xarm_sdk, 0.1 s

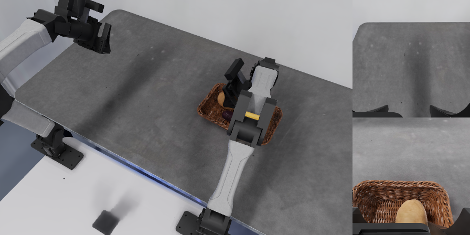R 481 -163 60, 4 73 -68, 100 -5 0, 51. L 332 307 242, 74 1 -67, 0 -100 -2, 74. Camera -221 -313 895, 52 28 -81, 48 -88 0
right.set_servo_cartesian([481.2, -162.6, 60.1, 179.6, -47.4, 87.2])
right.set_gripper_position(590)
left.set_servo_cartesian([332.0, 307.3, 241.9, -178.4, -47.7, -1.5])
left.set_gripper_position(850)

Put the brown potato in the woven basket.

right.set_servo_cartesian([480.7, -157.2, 47.4, 179.5, -46.7, 87.3])
right.set_gripper_position(124)
left.set_servo_cartesian([331.9, 307.2, 241.6, -178.4, -47.6, -1.4])
